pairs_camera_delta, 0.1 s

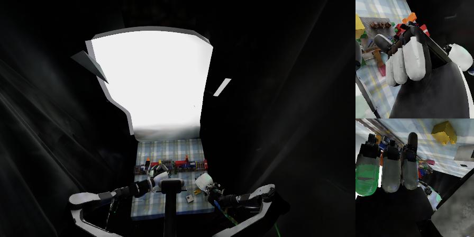R 157 451 1127, -44 70 56, 38 71 -59, 90, tips 47 137 67, 57 19 76, 27 85 -6, 44 78 -15, 57 75 -29. L -113 306 1144, -3 -1 100, 100 -8 3, 21, tips 38 -96 71, 42 -52 77, 19 -77 4, 34 -75 -9, 48 -74 -22. Camera 1183, -3 -64 -77

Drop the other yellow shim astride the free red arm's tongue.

R: position x=+0 y=+3 z=+1 rotation rx=-0.2 ry=+0.1 rz=+0.1 grip=+5 thumb thumb_x=+0 thumb_y=-1 thumb_z=+0 index index_x=+0 index_y=+1 index_z=+0 middle middle_x=+0 middle_y=+0 middle_z=+0 | L: position x=+0 y=+0 z=+0 grip=+6 thumb thumb_x=+0 thumb_y=+1 thumb_z=+0 index index_x=+0 index_y=+0 index_z=+0
